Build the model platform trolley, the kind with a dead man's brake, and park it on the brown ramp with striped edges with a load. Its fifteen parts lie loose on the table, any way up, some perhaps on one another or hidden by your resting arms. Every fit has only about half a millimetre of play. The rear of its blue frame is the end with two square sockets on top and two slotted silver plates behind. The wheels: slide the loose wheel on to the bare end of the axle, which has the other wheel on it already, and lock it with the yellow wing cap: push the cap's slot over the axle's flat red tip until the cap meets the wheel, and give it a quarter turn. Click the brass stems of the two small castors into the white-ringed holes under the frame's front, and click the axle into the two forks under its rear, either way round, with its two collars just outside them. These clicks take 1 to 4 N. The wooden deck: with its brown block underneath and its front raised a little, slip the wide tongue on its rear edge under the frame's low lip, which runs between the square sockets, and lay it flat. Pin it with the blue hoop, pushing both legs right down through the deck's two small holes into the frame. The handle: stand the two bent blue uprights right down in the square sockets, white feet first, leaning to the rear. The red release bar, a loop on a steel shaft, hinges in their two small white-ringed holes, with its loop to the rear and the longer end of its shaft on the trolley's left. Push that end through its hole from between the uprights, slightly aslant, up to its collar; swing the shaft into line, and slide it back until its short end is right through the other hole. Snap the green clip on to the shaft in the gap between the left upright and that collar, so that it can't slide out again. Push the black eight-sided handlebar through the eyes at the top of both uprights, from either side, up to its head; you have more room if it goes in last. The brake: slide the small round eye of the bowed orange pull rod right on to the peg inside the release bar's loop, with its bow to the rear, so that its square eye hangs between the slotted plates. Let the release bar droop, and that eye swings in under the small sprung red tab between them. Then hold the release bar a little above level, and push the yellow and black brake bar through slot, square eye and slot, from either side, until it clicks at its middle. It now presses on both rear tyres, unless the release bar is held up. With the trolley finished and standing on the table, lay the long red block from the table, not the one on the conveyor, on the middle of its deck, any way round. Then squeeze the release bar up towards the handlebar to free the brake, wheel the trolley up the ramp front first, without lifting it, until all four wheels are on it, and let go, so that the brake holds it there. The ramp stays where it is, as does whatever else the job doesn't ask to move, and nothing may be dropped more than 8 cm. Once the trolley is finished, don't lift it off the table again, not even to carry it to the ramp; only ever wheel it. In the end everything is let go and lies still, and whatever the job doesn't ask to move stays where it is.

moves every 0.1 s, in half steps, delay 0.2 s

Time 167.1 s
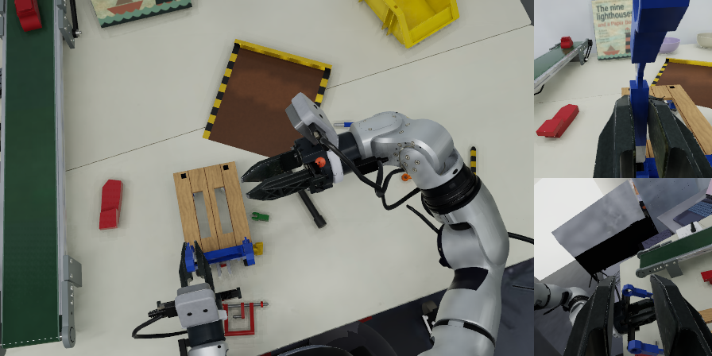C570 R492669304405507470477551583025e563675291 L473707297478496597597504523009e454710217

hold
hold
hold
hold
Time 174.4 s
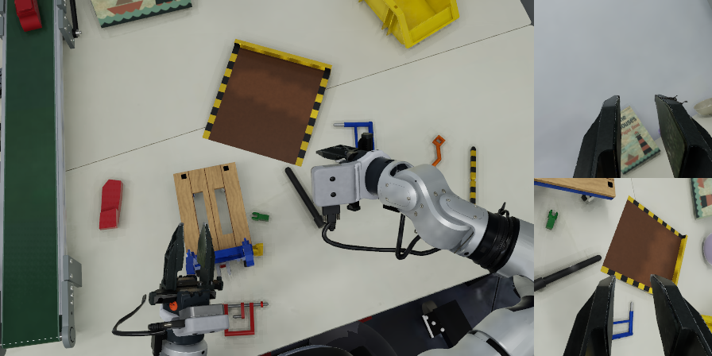C570 R519699326440566545492439579025e581668279 L479670295512449585587547515024e443699222

R534532525529484461500 L532512492502512541500
R534534525527484461500 L537514486504510542500
R535530527529484461500 L540514482508510543500
R535528527527482461500 L546518478512506543500
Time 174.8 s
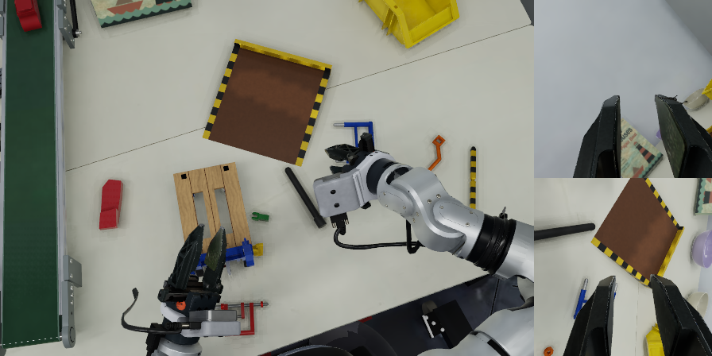C570 R524705331450570552468430564025e581668278 L486671294534455583572569508024e440693221

R535528527525480460500 L551522476514502543500
R532526524522482463500 L559534483514494537500
R531526522519482464500 L564542493514490533500
R524520517515486471500 L555542500512488526500
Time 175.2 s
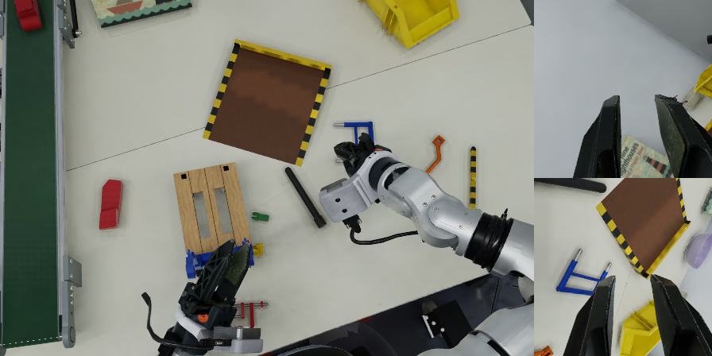C570 R529710335459572556446432549025e581668279 L495674289547458578553584513024e441694222

R522520516511486474500 L548548515505488523500e547560523
R522518516511488474500 L547556529498486516500e555560524
R524520517512486472500 L548560538497486514500
R524520517510486472500 L546564544493486514500
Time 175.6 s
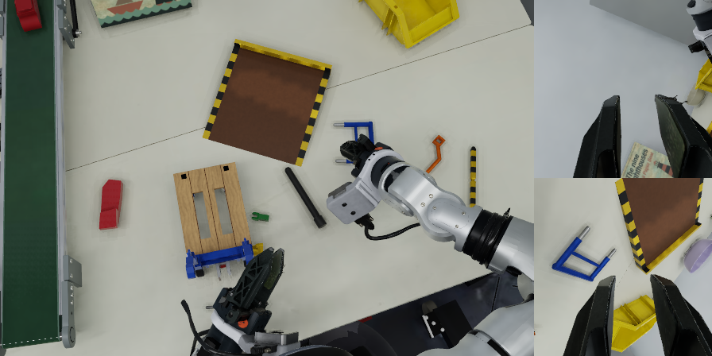C570 R532713337466574558432438539025e581669279 L505681291548459578543588520024e448704227

R524520517510486472500 L545566548492488512500
R524520517511486470500 L543562547489488507500
R524520515509486469500 L541562553487488506500
R524520515506484470500 L538556554487490506500
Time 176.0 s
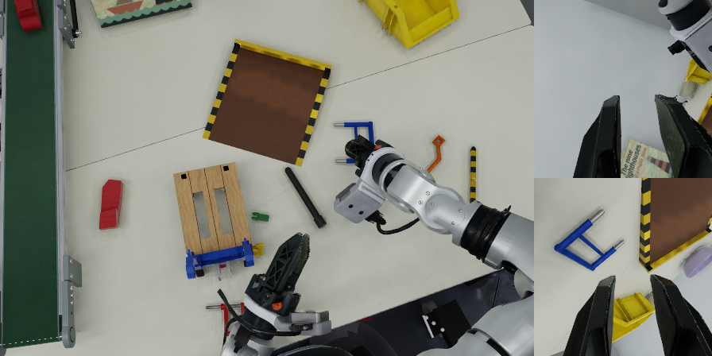C570 R535716339471575559421446530025e580669280 L513690298545464582536591520024e457711233

R522518514506486472500 L536552553487492506500
R519514511505490480500 L523540538489494502500
R521518514507488475500 L510524520493496502500
R527522518508484467500 L502510507
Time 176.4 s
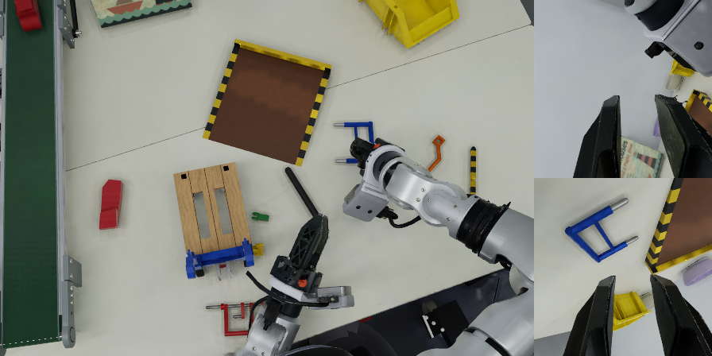C570 R538719342478578559411460520025e578670281 L520699307541471587533593515024e466714238

R522516516506488472500
R525518513503488473500
R525518513503488473500
R524518515504488472500
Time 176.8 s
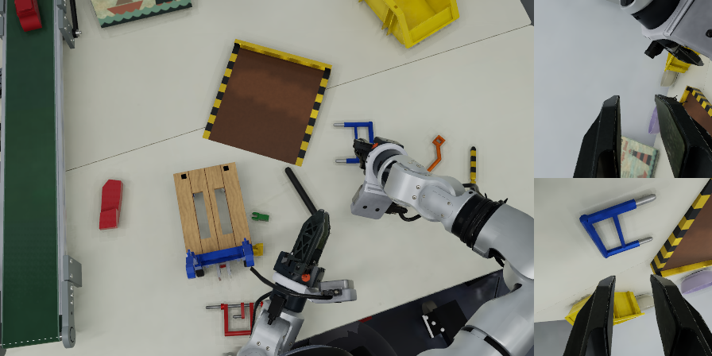C570 R540722344485579560404473511025e577670283 L520700308541472587532594515024e468714239

R517512510503492480500
R516510508502494484500
R518510509502494484500
R517512510502492482500
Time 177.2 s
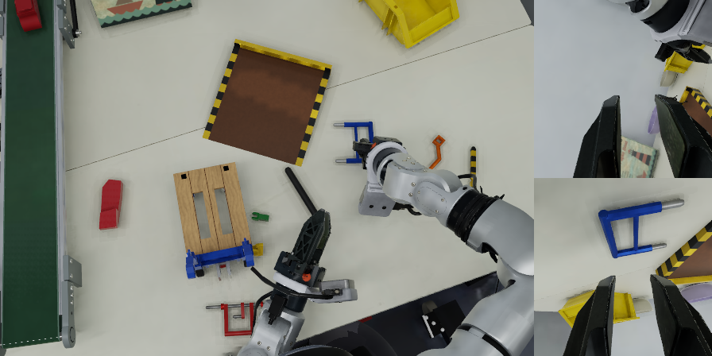C570 R542724345490580560401484505025e575671284 L520700308541472587532594515024e468714239

R517512510502492482500
R517512510502492482500
R514508507501494485500
R511504504501498492500
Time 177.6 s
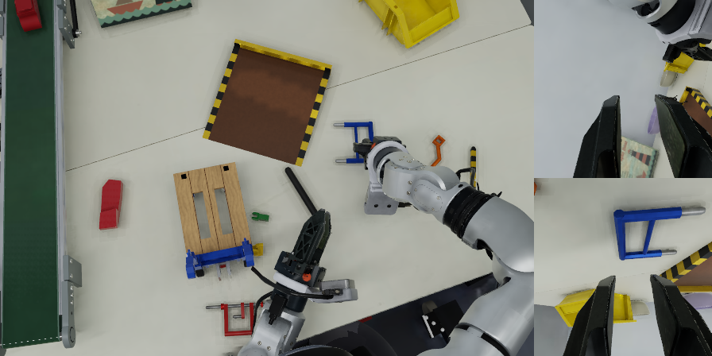C570 R544726346495580560400493500025e574671285 L520700308541472587532594515024e468714239

R509500503
R508500503
R506500502
R505500504
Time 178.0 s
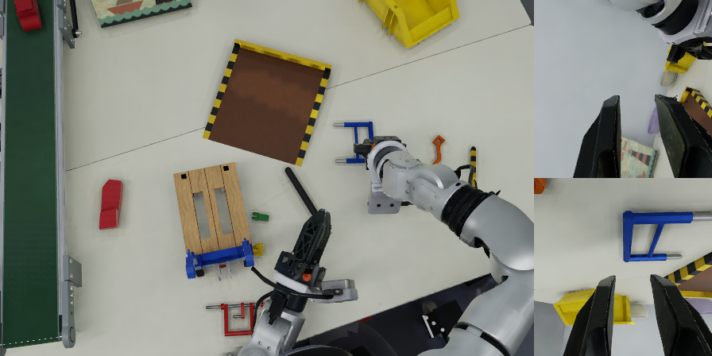C570 R545727347497580560400497498025e573671285 L520700308541472587532594515024e468714239

R506500502
R506500502
hold
hold
R502524513
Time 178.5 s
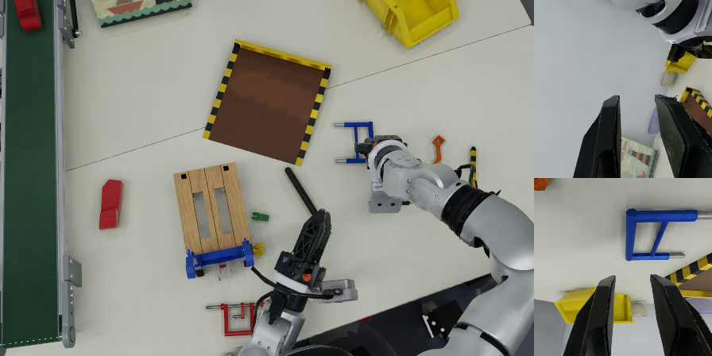C570 R545727347497580560400498498025e573672286 L520700308541472587532594515024e468714239

R503546529
R506550532
R511540527
R512532519
R508530513
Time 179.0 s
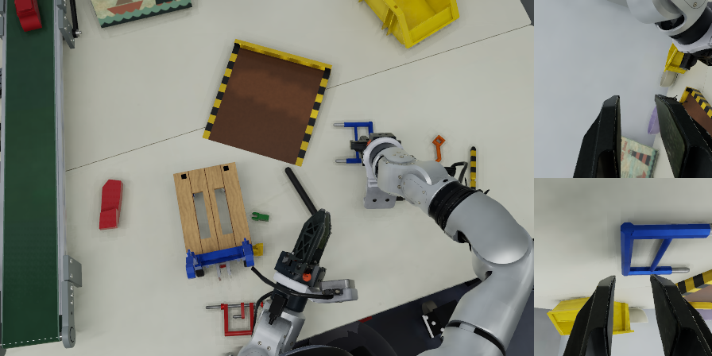C570 R544733351497580560400497498025e569675288 L520700308541472587532594515024e468714239

R506518506
R505510504
R504504499501500498475
R503504499501500498475
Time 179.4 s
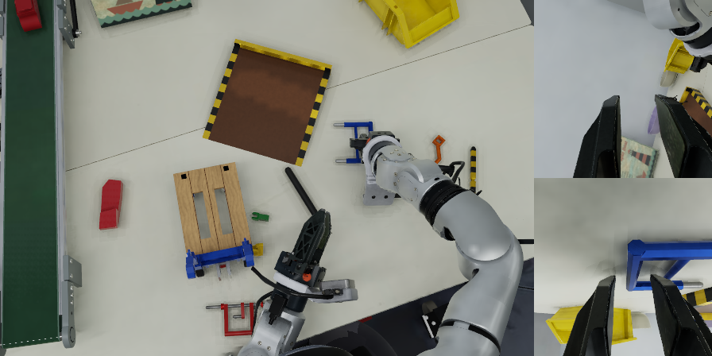C570 R545737354497580560400498499025e566678289 L520700308541472587532594515024e468714239

R501504498500500500488
R503502499500500500493
R501504498500500500493
R501504498500500500493
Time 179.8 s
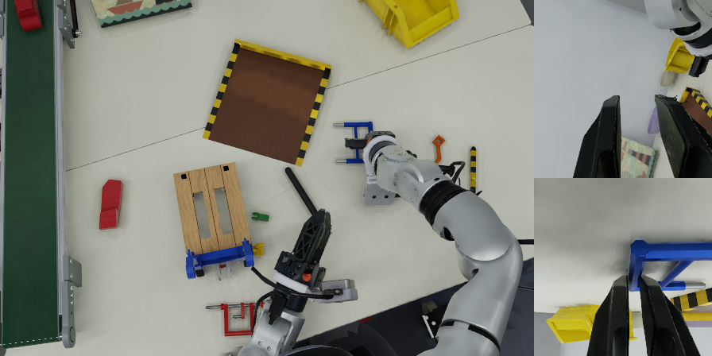C570 R545737354497579561400498499008e566678289 L520700308541472587532594515024e468714239

R501486498
R501468498
R497454497
R490444503
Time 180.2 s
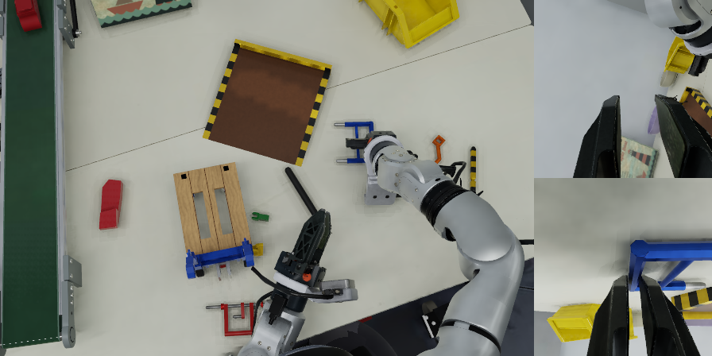C570 R547736353498580560400499498008e567677289 L520700308541472587532594515024e468714239

R489462502
R489480500
R493490502
R494488504
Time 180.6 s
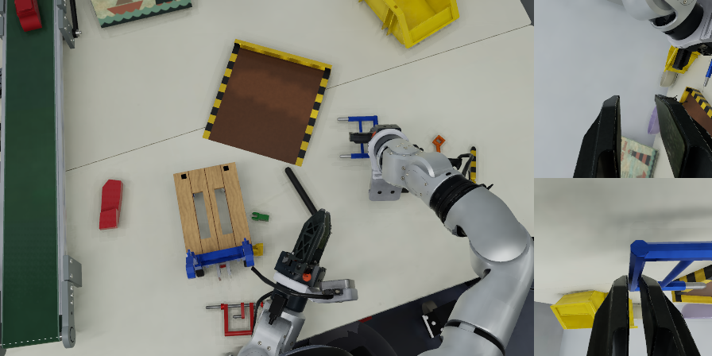C570 R546730353498580560400499498008e569674288 L520700308541472587532594515024e468714239

R494488506
R494490504
R496492505
R497494503
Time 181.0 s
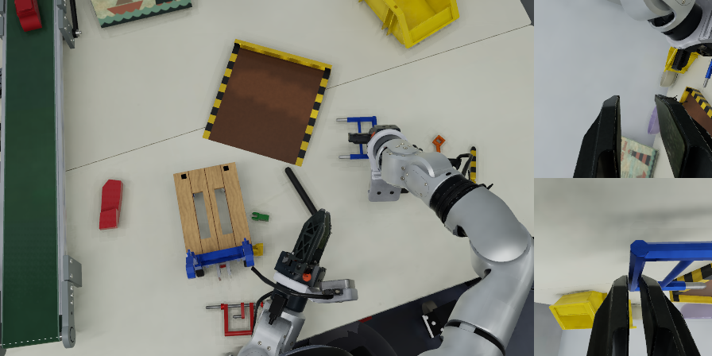C570 R546729353498580560400498498008e569673288 L520700308541472587532594515024e468714239

R499496504
hold
hold
hold
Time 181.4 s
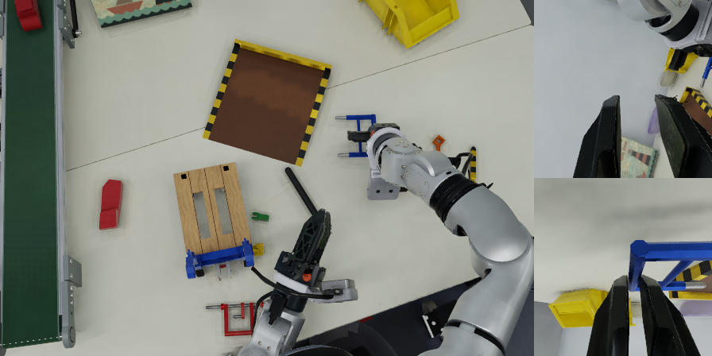C570 R546729354497579561400498498008e569673288 L520700308541472587532594515024e468714239

hold
R499484504500512511493
R500466511503524520493
R498456512503534529493
R497456509499536532493
